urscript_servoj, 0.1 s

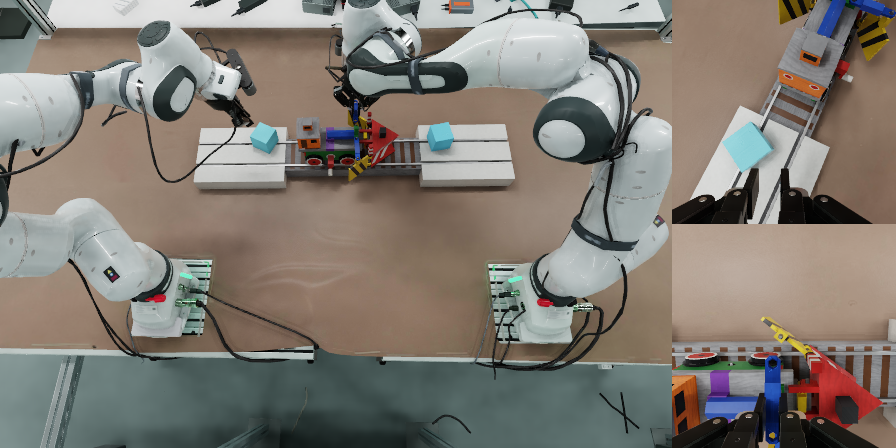R joints 32 28 19 -90 -8 117 52, 456 -16 221, -4 3 -100, 0 -100 -3, 13. L joints -46 -22 19 -150 -5 143 39, 398 280 264, 14 -28 -95, -90 -43 0, 21. Camera -248 14 1157, 36 2 -93, 1 -100 -2
servoj([0.5510, 0.4970, 0.3353, -1.5781, -0.1428, 2.0488, 0.9106]) # right
rq_move(217) # right
servoj([-0.8086, -0.3852, 0.3343, -2.6266, -0.0917, 2.5028, 0.6787]) # left
rq_move(194) # left

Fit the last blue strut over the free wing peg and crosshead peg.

servoj([0.5762, 0.5467, 0.3018, -1.5564, -0.1913, 2.0779, 0.9595]) # right
rq_move(255) # right
rq_move(195) # left
